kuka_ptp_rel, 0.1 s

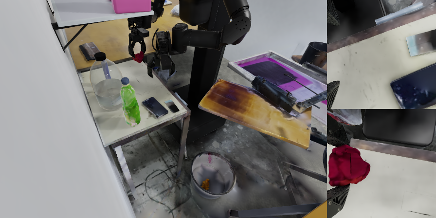R joints -15 -20 47 -111 75 41 102, 341 -91 64, 2 4 -100, 98 18 3, 65. L joints -11 52 -35 -119 144 -26 86, 331 228 68, -4 -13 -99, 95 -31 0, 95. Camera 719 947 645, -34 -61 -71, -87 49 0

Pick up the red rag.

R: PTP_REL {A1 -1.22, A2 0.23, A3 1.88, A4 2.40, A5 -2.47, A6 1.37, A7 -2.72}
R: GRIP(61.6)
L: GRIP(94.1)
